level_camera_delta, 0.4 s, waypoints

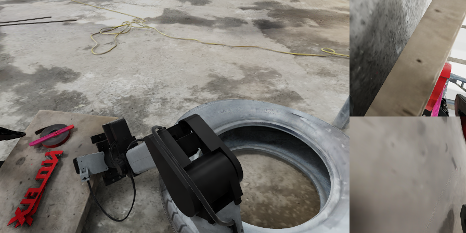R -226 554 545, -62 56 55, -27 -81 52, 97. L -486 552 580, 77 32 55, 19 -94 28, 97. Camera 630, 0 59 81, 100 0 0

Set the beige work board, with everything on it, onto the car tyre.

R477470494505476504499 L526470502519506503498
